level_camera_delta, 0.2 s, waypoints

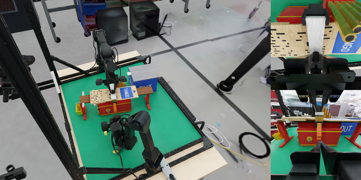R -118 961 714, -19 15 97, 98 0 19, 0. L -142 871 837, 10 87 -48, 98 0 19, 16. Camera 1052, 0 71 70, 100 0 0

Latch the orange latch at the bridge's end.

R500500500 L500507501502500501493
